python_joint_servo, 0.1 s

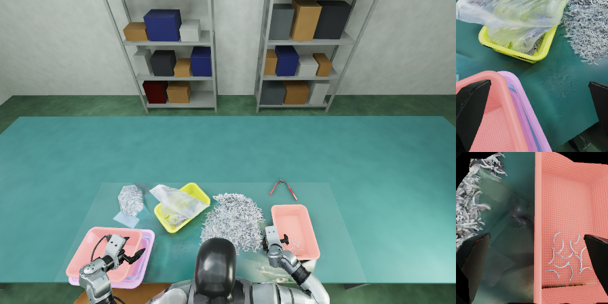R joints -10 -68 0 -43 97 52 -58, 252 -233 106, 70 -19 -69, 5 -95 31, 82. L joints 54 66 95 -6 -50 45 -80, 150 350 255, 71 -38 -59, -46 -89 2, 82. Camera -75 -26 1082, 66 3 -75, 4 -100 0
right.servo_j([-0.167, -1.190, 0.003, -0.744, 1.691, 0.915, -1.020])
right.gripper.move(0.082)
left.servo_j([0.942, 1.151, 1.660, -0.102, -0.872, 0.787, -1.405])
left.gripper.move(0.082)

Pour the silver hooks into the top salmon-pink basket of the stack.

right.servo_j([-0.153, -1.175, 0.010, -0.734, 1.643, 0.912, -0.986])
right.gripper.move(0.065)
left.servo_j([0.948, 1.089, 1.695, -0.129, -0.874, 0.796, -1.409])
